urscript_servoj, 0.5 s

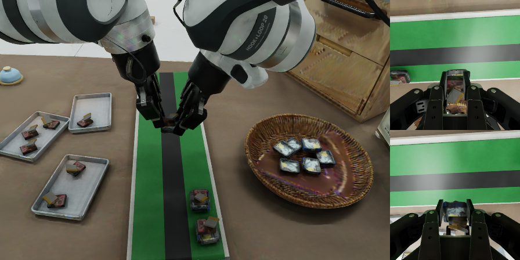R joints 0 10 31 -121 26 137 100, 491 -1 110, -2 42 -91, -100 -5 0, 36. L joints -25 3 -9 -120 -15 130 -116, 484 40 130, 2 -24 -97, 100 5 0, 25. Camera 6 -17 516, 75 -3 -66, -1 -100 3
servoj([-0.0064, 0.1669, 0.5347, -2.1043, 0.4577, 2.3958, 1.7478]) # right
rq_move(150) # right
servoj([-0.4283, 0.0446, -0.1626, -2.0952, -0.2598, 2.2726, -2.0165]) # left
rq_move(182) # left

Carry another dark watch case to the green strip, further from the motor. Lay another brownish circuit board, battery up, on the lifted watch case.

servoj([-0.0064, 0.1644, 0.5347, -2.1043, 0.4577, 2.3958, 1.7478]) # right
rq_move(255) # right
servoj([-0.4321, 0.0678, -0.1625, -2.0792, -0.2667, 2.2789, -2.0147]) # left
rq_move(139) # left
